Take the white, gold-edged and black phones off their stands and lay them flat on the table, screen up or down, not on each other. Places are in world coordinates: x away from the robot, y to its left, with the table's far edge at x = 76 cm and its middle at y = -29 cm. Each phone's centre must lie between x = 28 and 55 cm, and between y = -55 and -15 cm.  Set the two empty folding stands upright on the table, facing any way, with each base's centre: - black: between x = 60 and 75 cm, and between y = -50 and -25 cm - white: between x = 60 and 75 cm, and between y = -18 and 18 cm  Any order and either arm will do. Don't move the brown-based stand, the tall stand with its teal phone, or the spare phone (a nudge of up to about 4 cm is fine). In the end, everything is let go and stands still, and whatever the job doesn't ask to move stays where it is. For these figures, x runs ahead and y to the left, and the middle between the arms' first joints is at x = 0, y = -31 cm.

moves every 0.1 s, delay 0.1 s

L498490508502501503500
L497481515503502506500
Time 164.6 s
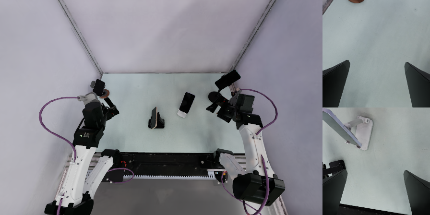C559 R572673348477568570582552476087 L422660341474543587590478538086

L492480534502505514500
L487475551502507522500
L478476572502510531500
L472478584501512537500
L466482589501514541500
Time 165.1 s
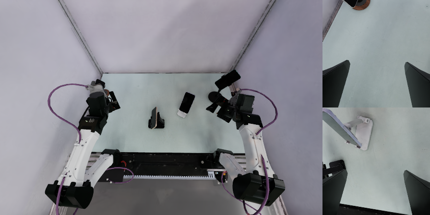C559 R572673348477568570582552476087 L418663354471548583594500533086

L462483590502515543500
L459493584501516543500
L456500580500516543500
L455508571500515540500
L455510563500513537500
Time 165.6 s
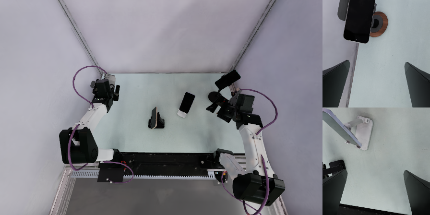C559 R572673348477568570582552476087 L403678381463549579588546512086

L461502550504511530500
L466493542508509524500
L475482531511507516500
L482478523512505510500
L489476517510504507500
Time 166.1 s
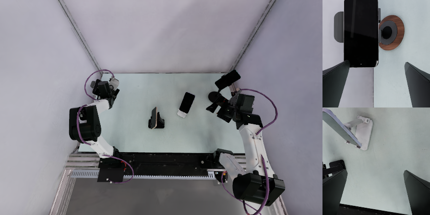C559 R572673348477568570582552476087 L390691393459545579572569498086

L494479513509503504500
L497484510506502503500
L497486509506502502500
L497487508505501502500
L497487508505501502500
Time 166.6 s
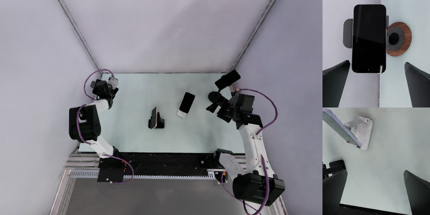C559 R572673348477568570582552476087 L388689395459541582570571499086

L497489507504501502500
L497490505504501501500
L498492504
L499494503
L500496502
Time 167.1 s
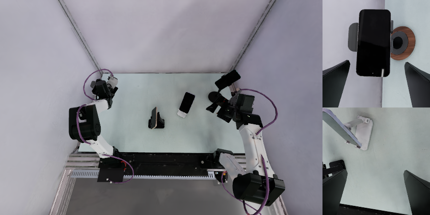C559 R572673348477568570582552476087 L388687396460537584569572501086

L500497502
L500498501
hold
hold
hold
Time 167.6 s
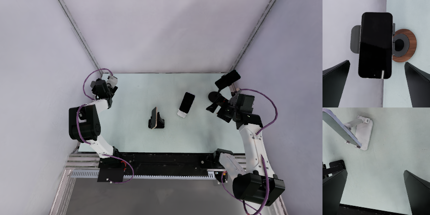C559 R572673348477568570582552476087 L387686397460536584569572502086

hold
L492506501
L483511503500500499500
L477515504501501498500
L476516506
L484511506502503498500
L492504508503503499500
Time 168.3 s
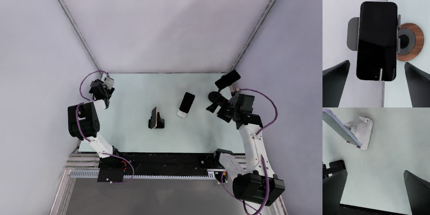C559 R572673348477568570582552476087 L380691397460538583571571502086

L498499507503503500500
L501496506503502500500
L501497504
L500498502
L500499502
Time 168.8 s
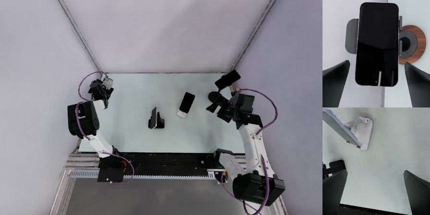C559 R572673348477568570582552476087 L379692398462537585571570502086

hold
L496503501
L493507500
L490510500
L489511500
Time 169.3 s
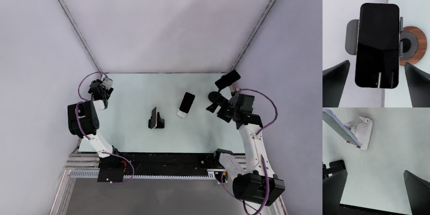C559 R572673348477568570582552476087 L377693399462536585571570502086

L492508500
L495505500
L499501501
L502500501500502501500
L502501501500501501465
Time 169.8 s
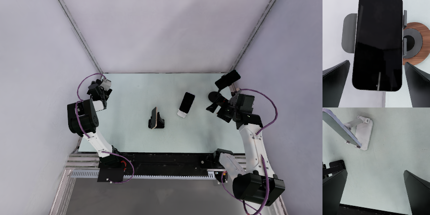C559 R572673348477568570582552476087 L375695399462536585572570503086

L502502500499501501465
L502502500499501500475
L502501499499501500481
L500500499499500500481
L499498499499500500481
L496494499
L494490499
L492482499
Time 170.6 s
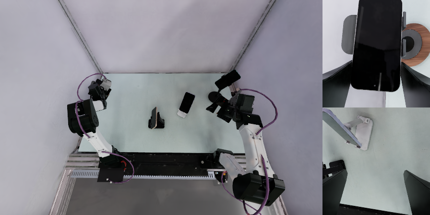C559 R572673348477568570582552476087 L375695399463536585571570502071

L491475499
L493467498
L495460497
L496457496503499501490
L497455497505499502490
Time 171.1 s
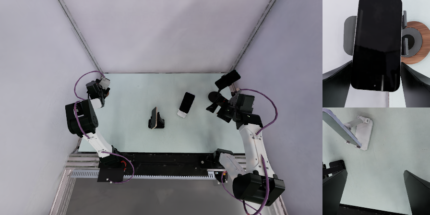C559 R572673348477568570582552476087 L373693399464541584573569497071

L497459499506499502490
L498465500506499502490
L498469501506499502490
L498470501506499503490
L498469501507499503490
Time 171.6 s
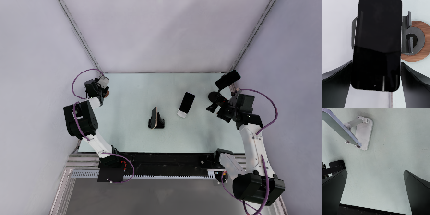C559 R572673348477568570582552476087 L373691398464542583573568497071

L497468502507499503490
L497470502507499503490
L497476502506499502490
L498487501503499501490
hold
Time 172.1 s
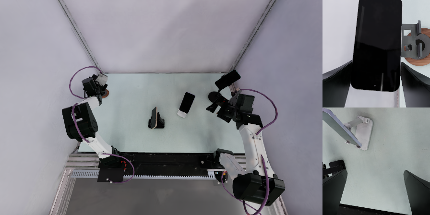C559 R572673348477568570582552476087 L373682399463537586572570501071

L499504500
L499505500
L500505500
L500505500
L500505500
L500505500
L500505500
L500505500
L500504500
L507506502500501498490
L514508505500502497490
L534513511500505492490
L551517515501507488490
L576523520501511482490
L591528520500513478490
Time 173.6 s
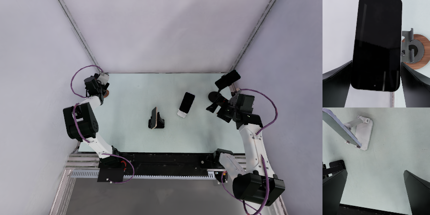C559 R572673348477568570582552476087 L379682402467536587574567500071

L597531514498513476490
L598534508497512474490
L598536500495512474490
L598538494493512474490
L598539486490512474490
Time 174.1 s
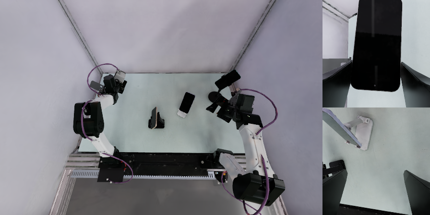C559 R572673348477568570582552476087 L414687409491539592587547489071

L598539481489512474490
L597539474487511475490
L595540468485511476490
L588543464484510478490
L580545461483509480490
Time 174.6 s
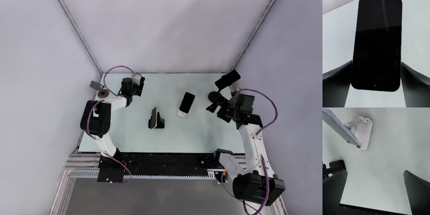C559 R572674348477568570582552476087 L451694406515542589594522473071

L560549464484507484490
L544550469486505488490
L525547478490503492490
L514542484493502495490
L507532489496501496490
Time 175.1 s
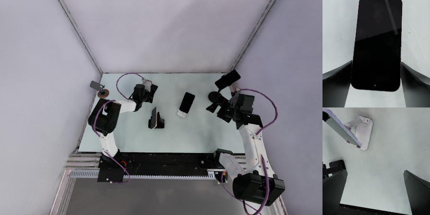C559 R572674348477568570582552476087 L471707398529550582593504465071

L506525491497501497490
L505517491498502497490
L505514491498502498490
L504514490497502498490
L505516489497502499490
